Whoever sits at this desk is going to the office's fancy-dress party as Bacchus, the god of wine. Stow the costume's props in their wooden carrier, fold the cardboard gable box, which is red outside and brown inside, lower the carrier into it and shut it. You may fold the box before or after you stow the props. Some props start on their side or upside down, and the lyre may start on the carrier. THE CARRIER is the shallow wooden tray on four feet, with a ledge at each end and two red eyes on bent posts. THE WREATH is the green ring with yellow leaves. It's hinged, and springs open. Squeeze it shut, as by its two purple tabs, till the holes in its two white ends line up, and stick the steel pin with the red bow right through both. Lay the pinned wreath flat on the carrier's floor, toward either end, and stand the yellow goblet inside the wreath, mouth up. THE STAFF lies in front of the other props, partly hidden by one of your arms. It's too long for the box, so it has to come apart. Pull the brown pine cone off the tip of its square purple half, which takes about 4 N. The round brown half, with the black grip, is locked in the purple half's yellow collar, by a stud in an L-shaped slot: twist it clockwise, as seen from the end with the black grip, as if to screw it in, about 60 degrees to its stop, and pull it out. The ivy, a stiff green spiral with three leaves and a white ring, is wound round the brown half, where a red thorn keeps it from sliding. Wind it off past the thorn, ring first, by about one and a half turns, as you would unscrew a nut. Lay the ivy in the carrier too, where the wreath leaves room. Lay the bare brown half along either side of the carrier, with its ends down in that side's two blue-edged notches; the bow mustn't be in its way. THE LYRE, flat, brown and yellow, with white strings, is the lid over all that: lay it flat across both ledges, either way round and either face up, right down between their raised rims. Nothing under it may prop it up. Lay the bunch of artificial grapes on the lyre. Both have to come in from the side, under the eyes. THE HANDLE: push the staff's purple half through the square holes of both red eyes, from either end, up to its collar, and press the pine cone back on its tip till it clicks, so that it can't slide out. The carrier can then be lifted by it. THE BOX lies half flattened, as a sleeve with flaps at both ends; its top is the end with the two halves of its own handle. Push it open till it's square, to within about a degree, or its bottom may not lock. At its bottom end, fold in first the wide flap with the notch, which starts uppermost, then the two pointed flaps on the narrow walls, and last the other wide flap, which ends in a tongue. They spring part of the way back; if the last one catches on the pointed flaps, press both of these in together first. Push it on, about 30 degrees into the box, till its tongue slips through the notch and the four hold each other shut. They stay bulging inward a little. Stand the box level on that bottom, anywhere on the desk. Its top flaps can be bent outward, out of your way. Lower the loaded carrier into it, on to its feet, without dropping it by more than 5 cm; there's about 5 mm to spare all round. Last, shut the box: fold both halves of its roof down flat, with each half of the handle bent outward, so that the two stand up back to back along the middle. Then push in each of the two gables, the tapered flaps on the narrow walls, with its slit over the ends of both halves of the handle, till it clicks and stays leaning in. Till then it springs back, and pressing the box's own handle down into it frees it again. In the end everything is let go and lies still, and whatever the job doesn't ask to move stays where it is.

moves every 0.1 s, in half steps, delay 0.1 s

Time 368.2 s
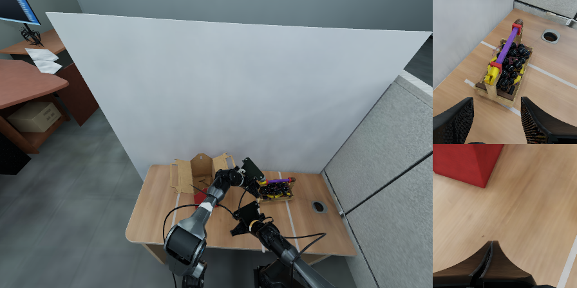C547 R527707326474581552589500546000 L547678357564570532546498411049

L573526541506522502500
L556520532506518502500
L558520530506518502500
L564524530504522502500
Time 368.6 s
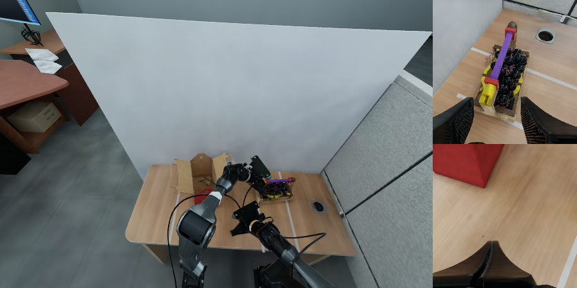C547 R527707326474581552589500546000 L556683362566571525535499406049

L572528531504524502500
L558524524502520502500
L550520521502516502500
L543516519504516500500
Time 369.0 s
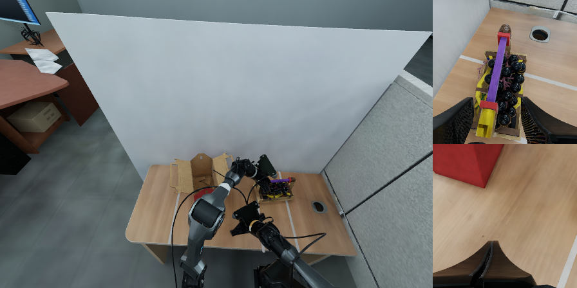C547 R527707326474581552589500546000 L566689366568572516524499403049

L541514519504514500500
L537512516504512500500
L531508512504510500500
L527504510504508500500
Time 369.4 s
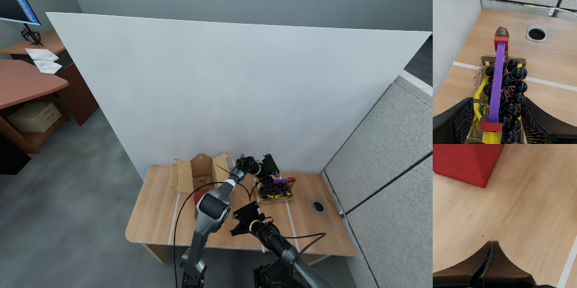C547 R527707326474581552589500546000 L571692369568572511517499401049

L523502508504506500500
L521502509504506500500
L521504509504506500500
L521504509504506500500
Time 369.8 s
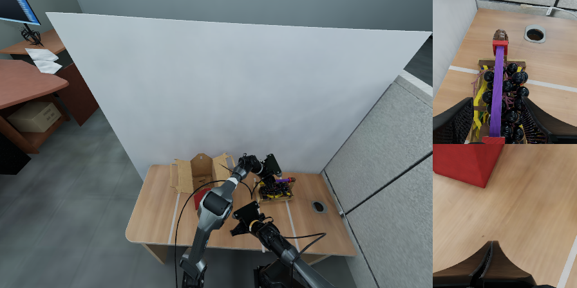C547 R527707326474581552589500546000 L574693370568572508513498401049

L517502507
L510498505
L508496503
L506496504
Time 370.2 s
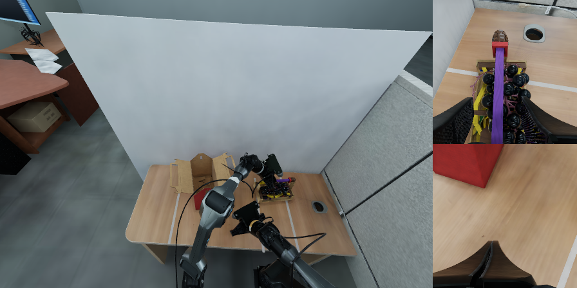C547 R527707326474581552589500546000 L575694370568573507512498401049

L506496504
L506496504
L504496504
L502496506
L502496506
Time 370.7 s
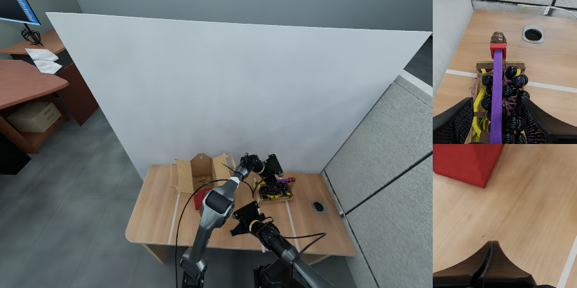C547 R527707326474581552589500546000 L576694370569572507511499401049

L502498506
L500500504
hold
hold
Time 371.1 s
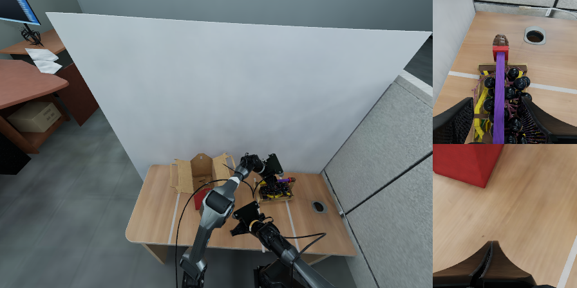C547 R527707326474581552589500546000 L576693371569572508512500401049

hold
L514508501498500502500
L528516502
L536518502498502504500
L530516498
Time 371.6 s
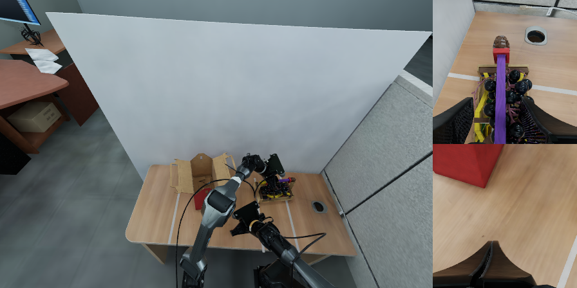C547 R527707326474581552589500546000 L580695371568573507511500401049

L522514499
L514512499
L512512501
L512512503
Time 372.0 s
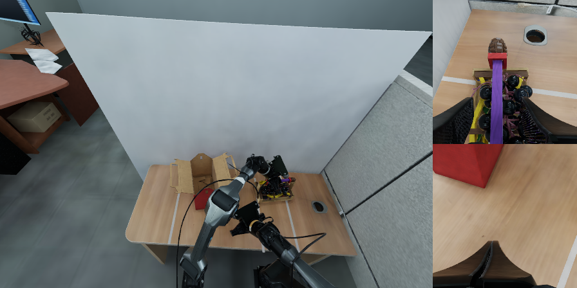C547 R527707326474581552589500546000 L583698371568573506510500400049

L512510503
L512510503
L510506501
L506504502
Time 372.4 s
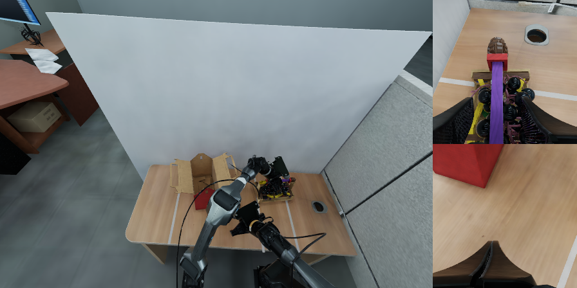C547 R527707326474581552589500546000 L585700371567574506510500400049

hold
hold
hold
L500498500498498500460
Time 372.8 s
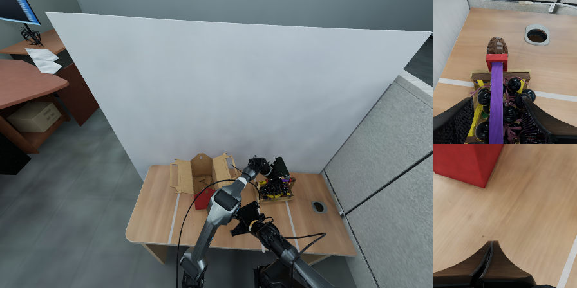C547 R527707326474581552589500546000 L585700371567573507510500400049

L500498500498498500460
L500498500500498500465
L500500498500500500484
L500500498500500500490
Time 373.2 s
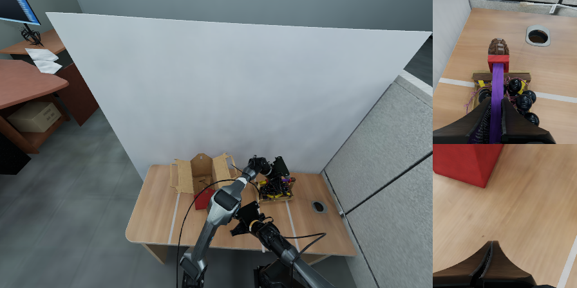C547 R527707326474581552589500546000 L585700372567573507511499401011

L500500498500500500490
L500500498500500500490
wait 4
L500482500
L500466502
L492434505502496500490
L485406509502492500490
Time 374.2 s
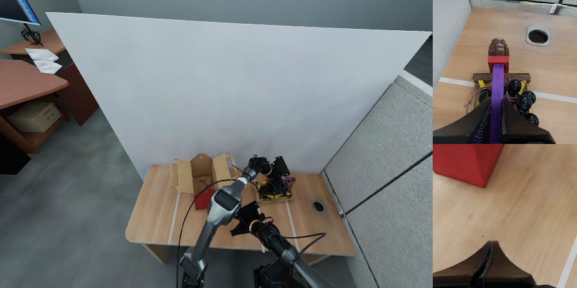C547 R527707326474581552589500546000 L585699372566575506511499401011

L475376514506486496490
L467352516507482489490
L457342515509480483490
L449342513510480477490
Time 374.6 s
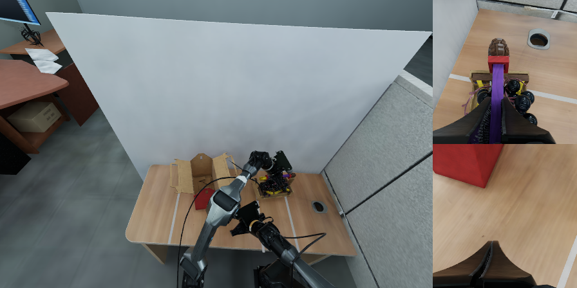C547 R527707326474581552589500546000 L581686372564576511518498402011

L443346512512480473490
L440348508512480473490
L440354504512480471490
L442356502510480471490
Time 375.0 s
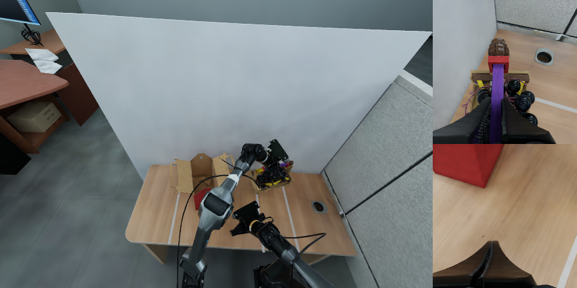C547 R527707326474581552589500546000 L572667375569569521529501404011

L438360500510478473490
L434360500510472475490
L426362501511466479490
L420366503511460481490
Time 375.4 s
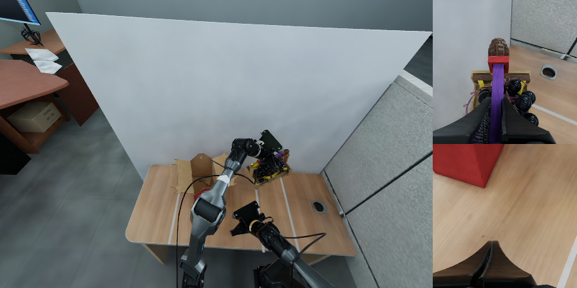C547 R527707326474581552589500546000 L562652375571562532541499409011

L416388508511454487490
L414408510510450493490
L417432514508450497490
L419452515504448500490
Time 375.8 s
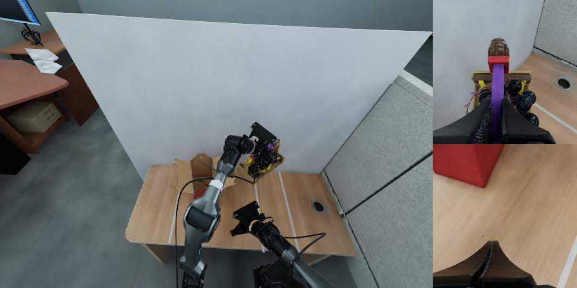C547 R527707326474581552589500546000 L550641377561562549563500422011

L419464511504450500490
L418470508504450500490
L420468501506450498490
L420462499508450495490
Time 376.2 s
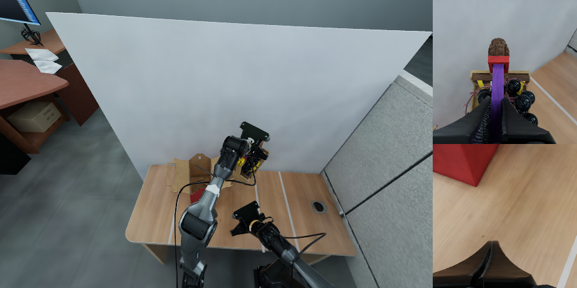C547 R527707326474581552589500546000 L537642378542566562582502442011

L417458494510450495490
L413456490512450495490
L409454482516450495490
L406454474520450493490
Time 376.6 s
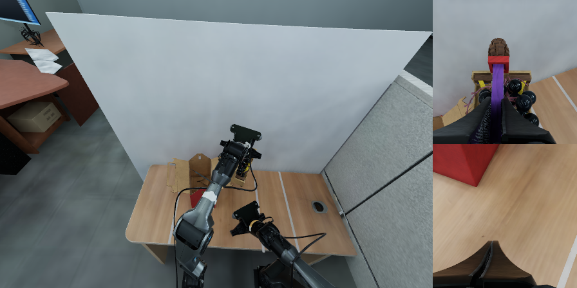C547 R527707326474581552589500546000 L524642376523567571594503466011

L433456480520466493490
L431456485520468493490
L425456485520466495490
L433456488520470495490
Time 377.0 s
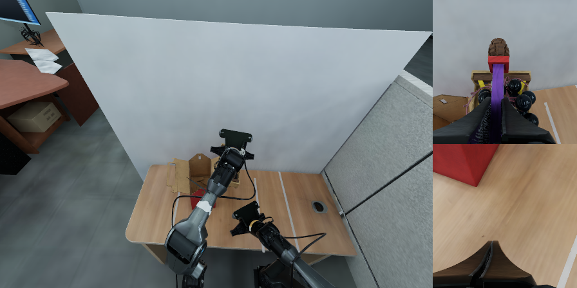C547 R527707326474581552589500546000 L513641373509564577599503486011

L423458495518470497490
L414462502516472497490
L420466503514476497490
L420472507510476497490
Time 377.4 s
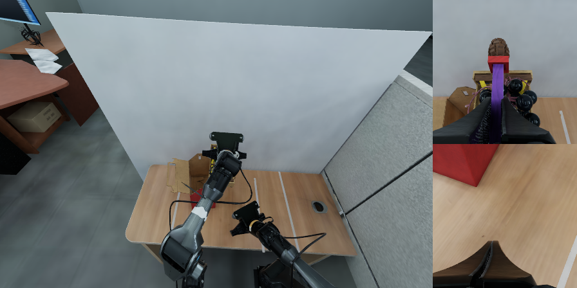C547 R527707326474581552589500546000 L503640372498562579600503501011

L428474509510480499490
L435476510510482499490
L452474507510488499490
L460472507512490497490
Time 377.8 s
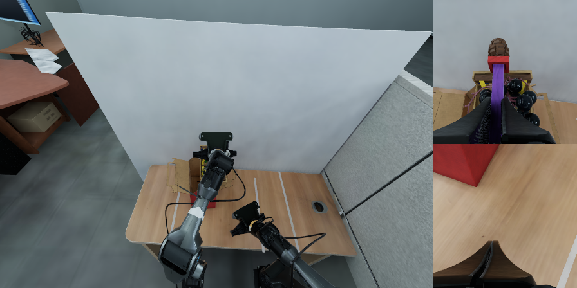C547 R527707326474581552589500546000 L494642373489563577599504510011

L464472506512490497490
L468474508512492497490
L472472508512494497490
L474470508512494497490
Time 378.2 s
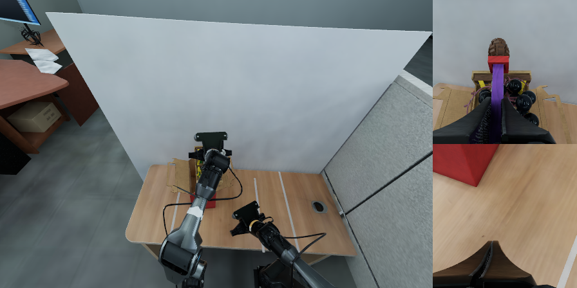C547 R527707326474581552589500546000 L489643374486564576599504515011

L476470508512496499490
L479470509512496499490
L481472509512496499490
L487470509512498499490
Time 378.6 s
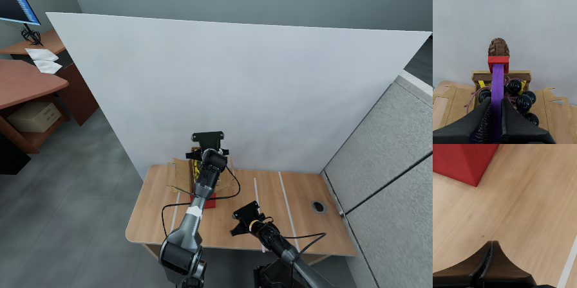C547 R527707326474581552589500546000 L486643374484564575598504518011

L491470509512500499490
L492470507512500499490
L494468506512500499490
L494468506512500499490
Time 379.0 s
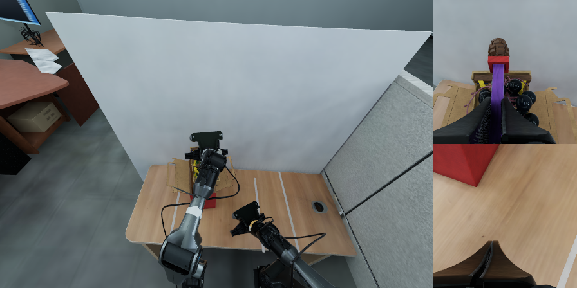C547 R527707326474581552589500546000 L486643374483564575598504519011

L495468508512500499490
L494470506512500499490
L496474504510500499490
L496482502506500502490
L496488500
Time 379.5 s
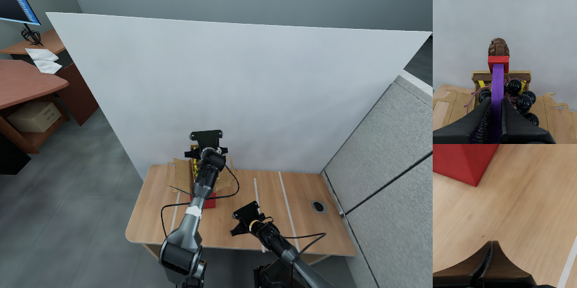C547 R527707326474581552589500546000 L486641375484561577598502518011

L496492498
L498496498
hold
hold
